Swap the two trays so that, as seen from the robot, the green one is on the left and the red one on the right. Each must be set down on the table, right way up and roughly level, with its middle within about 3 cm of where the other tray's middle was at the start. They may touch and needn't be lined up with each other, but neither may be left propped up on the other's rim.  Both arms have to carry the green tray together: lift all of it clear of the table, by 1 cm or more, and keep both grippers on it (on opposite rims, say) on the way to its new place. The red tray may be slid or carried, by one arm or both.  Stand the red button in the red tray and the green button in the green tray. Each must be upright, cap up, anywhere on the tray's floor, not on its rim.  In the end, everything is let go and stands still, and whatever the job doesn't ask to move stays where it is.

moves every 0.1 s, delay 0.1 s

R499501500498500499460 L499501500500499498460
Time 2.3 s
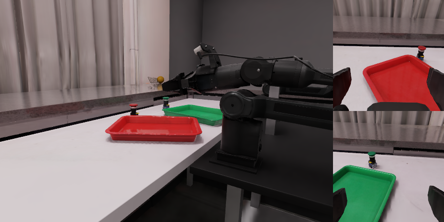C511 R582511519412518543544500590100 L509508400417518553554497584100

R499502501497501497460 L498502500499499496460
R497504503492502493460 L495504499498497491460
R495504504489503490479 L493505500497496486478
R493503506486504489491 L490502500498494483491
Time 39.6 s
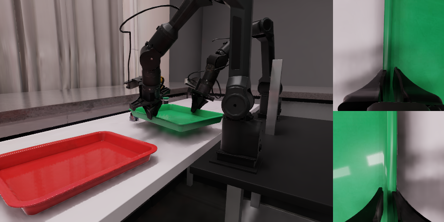C511 R533542465460592500573532560012 L490538429497590543571472565011

R500492503 L504502501500501497490
R500492503 L504501501
R500491503 L504501500
R500491503 L504501500
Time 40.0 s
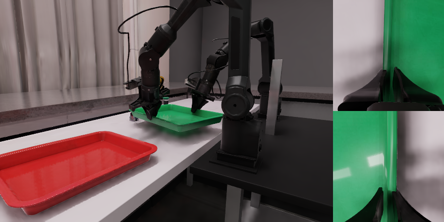C511 R533542465461592500574531559012 L490538429498590543571471564011

R500492503 L504501500
R499492503 L504501500
R499491503 L504501500
R494487499 L500500495
R488483495502500502490 L496500491501501497490
R477480487502500503490 L485498483501501497490
R469479482502500504490 L478497478
R466478480502500504490 L475497476501501498490
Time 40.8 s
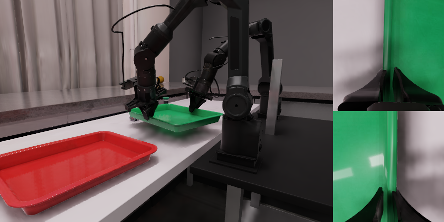C511 R529541462461592501574530560012 L486538426499590544571470564011

R465487480502500504490 L474505478
R465495481501500504490 L474513480501501499490
R471496486501500504490 L481514485
R482500493501500504490 L492517492
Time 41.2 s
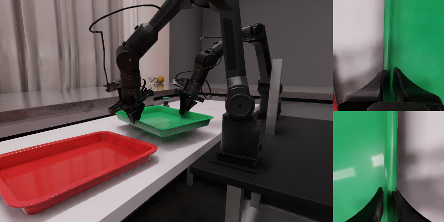C511 R519543454461592501574530560012 L476540418499590544571470564011

R491504499501500504490 L501519497
R494502502501500504490 L504518501
R494500503501500505490 L505515501
R495494503501500505490 L506510502
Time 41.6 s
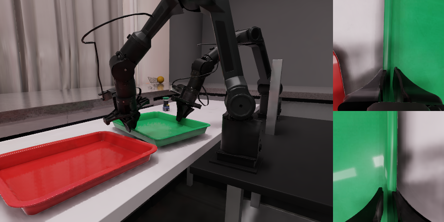C511 R517549452462592501574530560012 L474546416499590544571470564010

R495491503501500505490 L506506502
R496487504501500504530 L506502502500500499530
R496485504501500504530 L507501501500500499530
R497480504501499504522 L506497501501500499523
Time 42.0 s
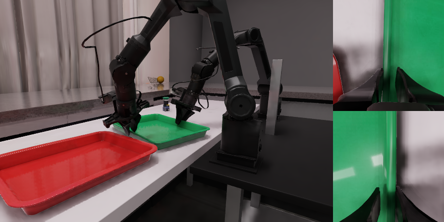C511 R517552452461592501575530559028 L474548416499590544571470563027

R497473504501499504500 L505492501
R499467507501499504500 L502485500
R501461510501499504500 L499479499
R502445518502498505531 L496467492500499500500
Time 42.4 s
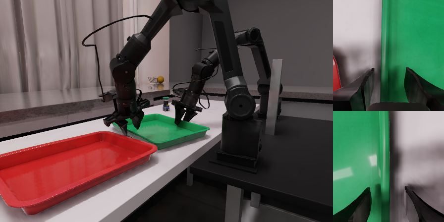C511 R518551453463593502576528559040 L474546416499589545572469563040

R505433526502498506531 L494457485500498500500
R501440536505495506518 L497465480500492499500
R496452543507493506500 L500478478500487499500
R493464544508491505500 L503489480500485498500
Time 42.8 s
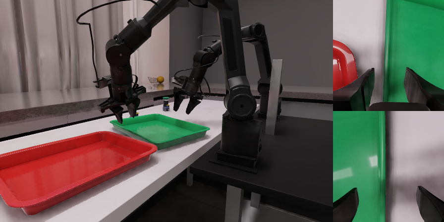C511 R519539460462593503574528561071 L471535412496589545569470566040

R493470540507492505500 L504494482500486498500
R493472533505493506500 L503497484500488498500
R494473527504495506500 L502498487500490499500
R494474522504495506500 L501499488500491500500
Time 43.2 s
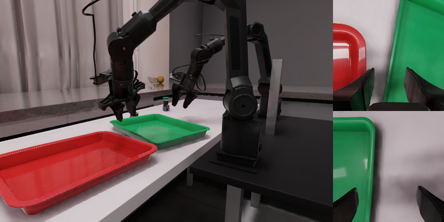C511 R518537472463593506570524567072 L471532407492589544559468574040

R494475516503496506500 L501499491500493500500
R494475514503497506500 L501499493500494500500
R494475513502497507500 L501499494500494500500
R494475513502497507500 L501500494499494500500
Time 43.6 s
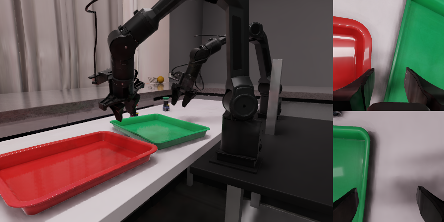C511 R517536476463593506568522570072 L471532405490589544555468577040

R493475513502497507500 L501500493499494500500
R493475509502498507500 L500500494499496500500
R494476506502498507500 L501501496500497501500
R494476503501499507500 L501501497
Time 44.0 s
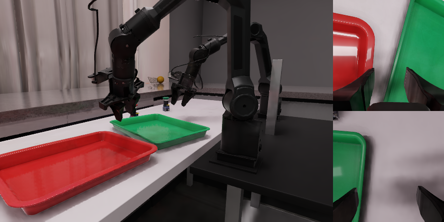C511 R517536479463593507567521571072 L471531403489590543553468579040

R494478502501498507500 L501501498
R494480500501498506500
R494480501501498506500
R494480501501498506500
R494480501501498506500
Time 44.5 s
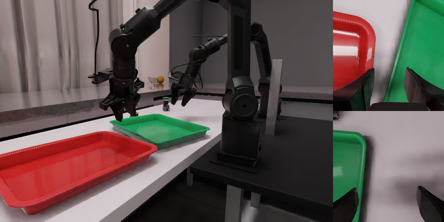C511 R517536479463593507567522571072 L472531403489590543552469579040

R494480501501498506500
R494480501502498506500
R494480502502498506500
R494480502501499506500
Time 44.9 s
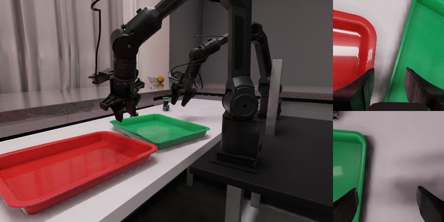C511 R517536479463593506567522571072 L472531403487590543551469580040

R494480501501498506500
R494480501502498506500
R494480502502498506500
R494480502501499506500
R494480502501499506500
R494480502502498506500
R494480502502498506500
R494480502501499506500
R494480502501499506500
R494480502502498506500
R500500500500500500500
hold
R499496500
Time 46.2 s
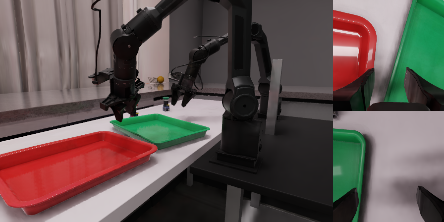C511 R517538479465593506567521571072 L472531403487589543551469580040

R497487502501499503500
R496483502501499505500
R496484502501499504500
R496484502501499504500
R496484502501499504500
R496484502501499504500
R496484502501499504500
R497486502501499504500
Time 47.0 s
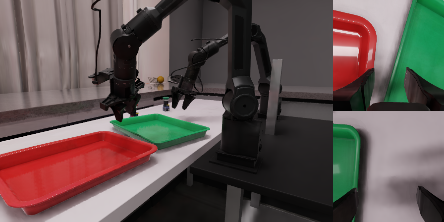C511 R518539478466594506568520570072 L472531403487589543551469580040

R497489502501499503500
R498494502
R499496502
R499497502
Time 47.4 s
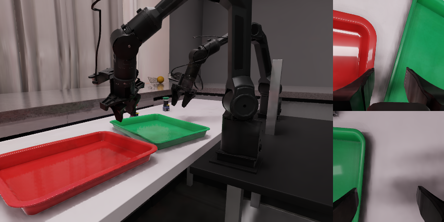C511 R517537478464593506567522571072 L472531403487589543551469580040

R499497502
R499497502
R499497502
R499497502
R499497502
R499497502
R499498501
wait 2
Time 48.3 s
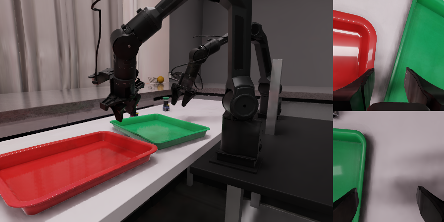C511 R517536479464593506567522571072 L472531403487589543551469580040

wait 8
R499495501501500502500
R496485501501499505500
R495481501501499506500
R496487500501499505500
R497494499
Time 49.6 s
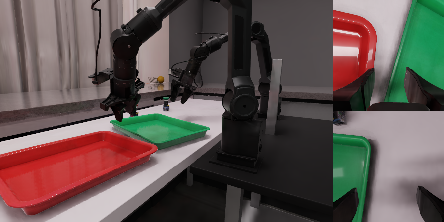C511 R516532479460591507565523572072 L472531403487589543551469580040

R498499498
R498500497
R498500497
R498500497
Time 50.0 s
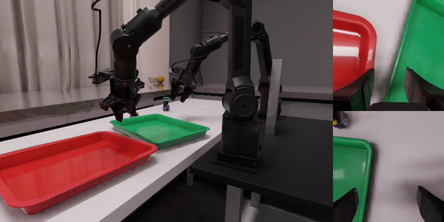C511 R516531480459591508565523572072 L472531403487589543551469580040

R499500497
R499500497
R499500497
R499500497
R499500497
R499500498
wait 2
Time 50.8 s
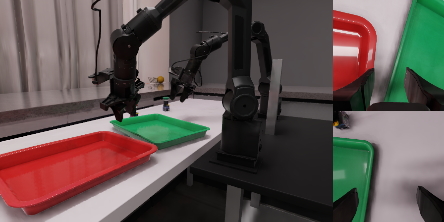C511 R515531480458590507565524572072 L472531403487589543551469580040

hold
R499500508501499500500 L500499495500497499500
R498499515502497500500 L501499491500495499500
R496497528505494500500 L501497485500490499500
R494496539507493500500 L502496480500487498500
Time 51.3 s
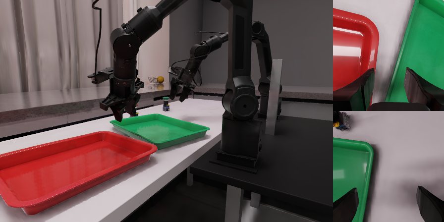C511 R514531482458590508563523574072 L472531401486589543549469582040

R493496545507493501500 L502496477500485498500
R492496545507493501500 L502497475500485499500
R492496544506492502500 L502498474500485499500
R494496530504494502500 L501499481500489499500
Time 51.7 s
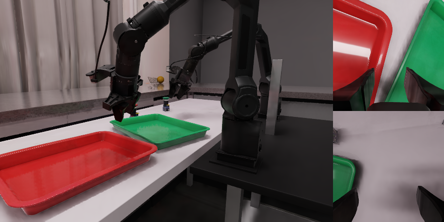C511 R513530496457589512556516581072 L473529394481589541535467588040

R492496530504495502500 L501500483500489499500
R491496534505494502500 L501500483500488499500
R490495541506493502500 L501501481500485498500
R492498531504495502500 L500501486500489498500
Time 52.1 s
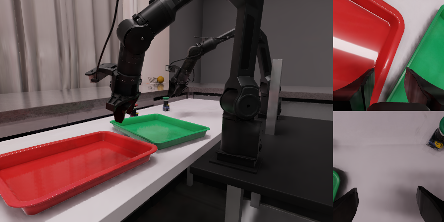C511 R511529507455588514550512586072 L474528389476589539524467591040

R492499531504495501500 L500501485500488498500
R491500534504495501500 L501501482499487499500
R489498541505494501500 L501502478499485499500
R491499531503495501500 L500502483499489499500
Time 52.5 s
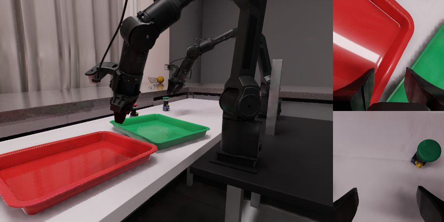C511 R509527519453587516544507590072 L474528385472589536510465593040

R491498531503495502500 L501503482499489498500
R490497534504494502500 L501503479499487498500
R490495537504494502500 L502503477499486498500
R490495533504495502500 L502503472499482498500
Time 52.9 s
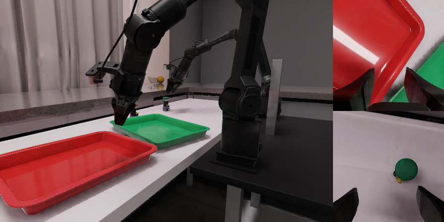C511 R507527530452586518537502593072 L475528379469589533497465594040

R492496527503496502500 L502504468499480498500
R494498515 L502505464499478498500
R496499507 L502506463499477498500
R496499502 L502507464499477498500
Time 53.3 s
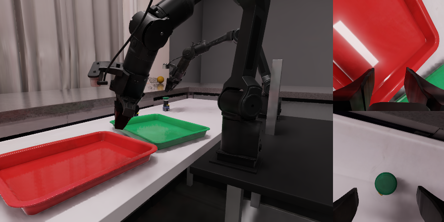C511 R505526538450584519532497595072 L476528370463589526476464590040

R496499501497501502500 L502508464499476498500
R497500501497501502500 L503509462499476497500
R497500501497501501500 L503510461499477497500
R497500501 L503512461499478498500
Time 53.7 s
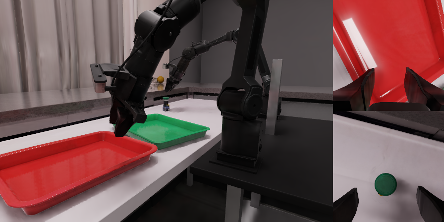C511 R505525538450584519531498595072 L477529360459590516453464580040

R497500501 L503514465499480498500
R498500501498502502500 L503514471499484497500
R498500500498502502500 L502512476499486497500
R498499500 L501511479499489498500
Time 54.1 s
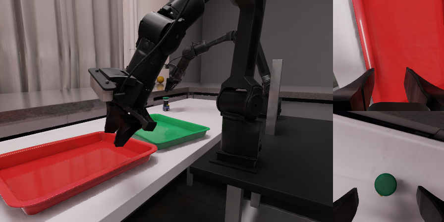C511 R505526538450585518532498595072 L478532351458590509437464568040

R498500500 L501511481498491498500
R498500500 L501510483498492498500
R498499500 L501509485498493498500
R498500500 L501508487498495498500
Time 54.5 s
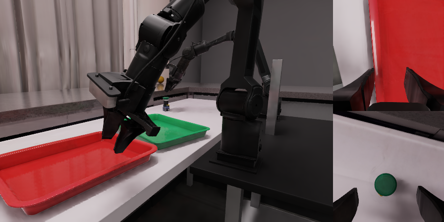C511 R505526538450585518532498595072 L478533347458591505430464561040

R498500501 L501508487498495498500
R498499500 L501509486498495498500
R498499500 L501508487498495498500
R498500500 L501507489497497498500
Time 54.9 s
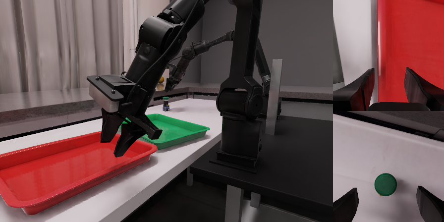C511 R505526538450585518532498595072 L478534345458591503426464557040

R498499500 L500505492497498498500
R498500500 L500505493497500498500
R498500500 L500505493
R498499500 L500505493
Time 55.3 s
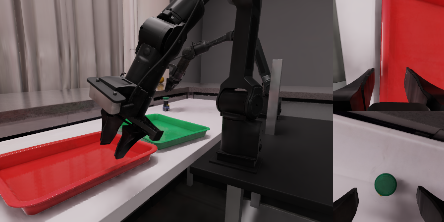C511 R505526538450585518532498595072 L478535344459591502425465555040

R498500500 L500504493
R498500500 L500504494
R498499500 L499504494
R498499500 L499504494
R498500501 L500504494
R498500500 L500504493
R498499500 L500504493
R498499500 L499504494
R494513500498501502500 L496514494496501499500
R490526500497502502500 L493523495495502498500
R487532501497502502500 L492531497495502498500
R486533502497502502500 L492534501497503498500
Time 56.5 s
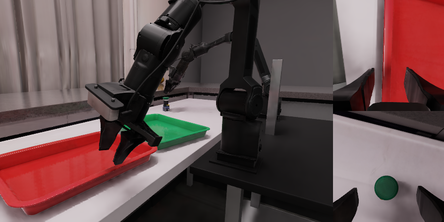C511 R504530538449584518532499595072 L478538343460592501424466556040

R487524503498502503500 L493530502497502499500
R488516503499502503500 L494525502497502499500
R490508503499502503500 L496517501497502499500
R491503502499502503500 L497513500498502499500
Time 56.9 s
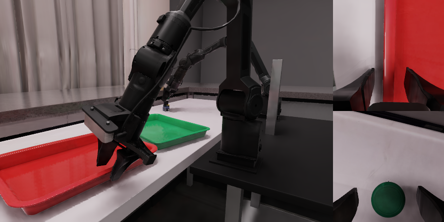C511 R501539539450585517532500595072 L475547345460592501425467557040

R492498502499501504460 L499509499498502499460
R493496501499501504460 L500507499498502499460
R494496501499501504460 L500506499498502499474
R495497502500501503462 L501506499498502498485
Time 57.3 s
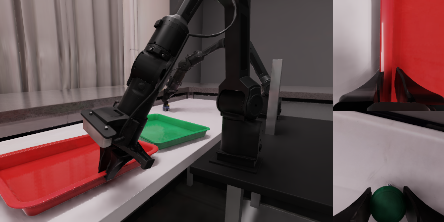C511 R500540539450585517533500595037 L475548345459591501425466557015

R495497502500501503465 L502506499498502498485
R495497501499501503465 L502506499498502498485
R497490501499501503465 L498495498498502499490
R498483500 L494483497498501501490
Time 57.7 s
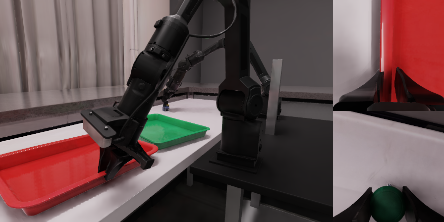C511 R500540539449584517533500595036 L474548345459591501425466556015

R499472502 L493463495497500502490
R500461503500501502490 L492445494496500503490
R503453508 L496439500497503503490
R507452512501501502490 L501442507498506502490
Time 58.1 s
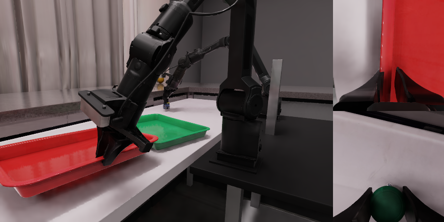C511 R501536539451585517533500595036 L474538345458591500425466557015

R508463513 L509465519499512500490
R507474511 L515484526499517499490
R503483506 L511495520499514499490
R500487502 L512500524499516499490
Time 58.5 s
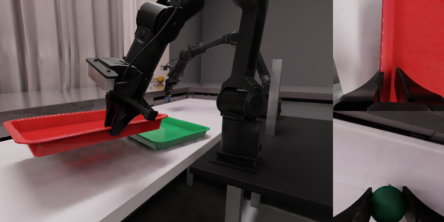C511 R503528543451585518533498594036 L478527351459591506433466566015

R498487500 L511499529500517500490
R498487500499500503490 L513499537500520501490
R498487500499500503490 L514500541500522500490
R498487501500500503490 L509500528500515500490
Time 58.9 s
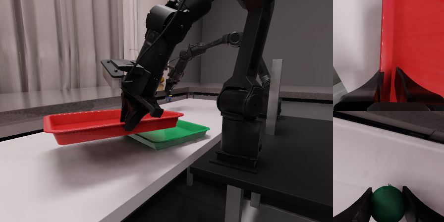C511 R504528543452586518532498595036 L483527361462591514448466578015

R497487501500500504490 L508500528501515500490
R497487501500501504490 L509500532501516500490
R498488501500501504490 L507500527501513500490
R497488501499501504490 L509501531501514499490
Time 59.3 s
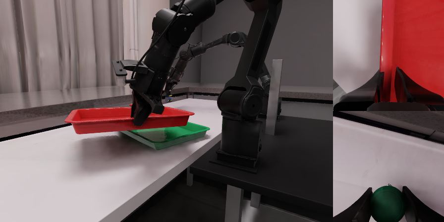C511 R504528543452586518532498595036 L487527371465591521464466587015

R497488501499501504490 L510501535501516499490
R497488501500501504490 L507501529501513499490
R497488501500501503490 L509501531501514498490
R497488500500501503490 L510501536501515498490
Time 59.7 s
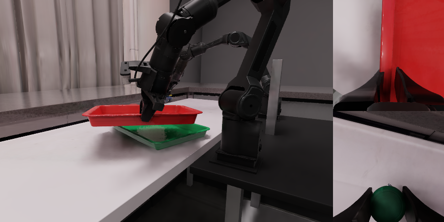C511 R504527543452586518532499595036 L490527380469591526479466592015

R497488500499501504490 L508501531501512498490
R498489500499501504490 L508502533500513499490
R498489500499501503490 L507502537500514500490
R498489500500501503490 L505502532500512500490
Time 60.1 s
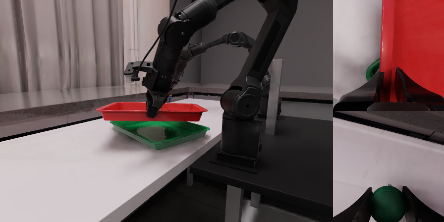C511 R503527543452586518532499595036 L494527392474591532495466594015

R498489500500501503490 L503501532499512500490
R498489501500501503490 L501500535499512501490
R497489500499501504490 L500499535499511501490
R497489500499501503490 L499499537499512502490
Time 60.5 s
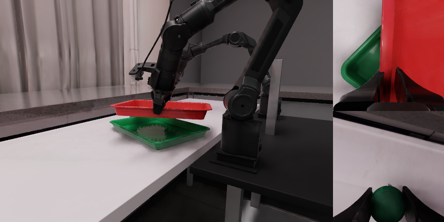C511 R504527543452586518532499595036 L497527403480591536511465593015

R498489500499501503490 L500499539500512502490
R498489500500501503490 L501500541500512502490
R498489500500501503490 L501500542500512502490
R498489501500501503490 L501500544500512502490
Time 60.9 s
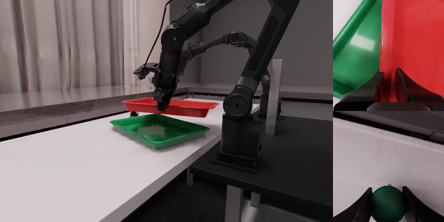C511 R504527543452586518532499595036 L501527415486591539526465590015

R497489500499501504490 L501499545500512503490
R497489500499501504490 L498499532500507503490
R497489500499501504490 L497499533500508503490
R498489500500501503490 L497499538500510503490
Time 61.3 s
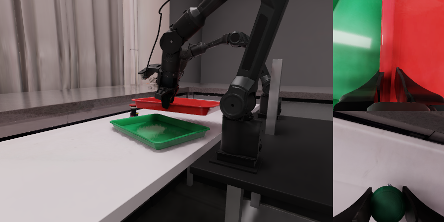C511 R504527543452586518532499595036 L504527427492591541538465586015

R498489500500501503490 L498498542501512504490
R498489500500501503490 L501498544501513503490
R497489500499501504490 L504498545501514503490
R498490500499501503490 L506498546501514503490
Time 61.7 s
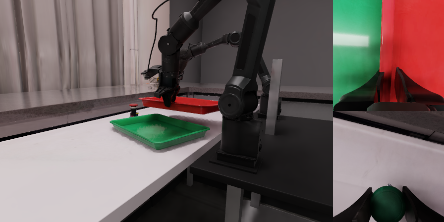C511 R504527543452586518532499595036 L506528438498591541550466579015

R497490500500501503490 L506498542501513502490
R498489500500501503490 L505498536500511502490
R498489500500501504490 L504497529500509502490
R497489500499501504490 L503497525501507502490
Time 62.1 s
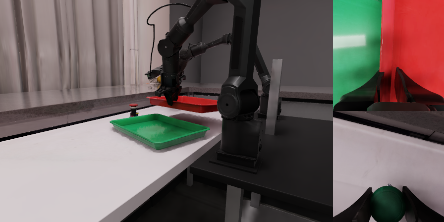C511 R504527543452586518532499595036 L509528450504591540561466571015

R497489500499501503490 L501496521501506502490
R497489500500501503490 L500496518501505503490
R497490500500501503490 L499495515501504503490
R498490500500501503490 L499495513501503503490
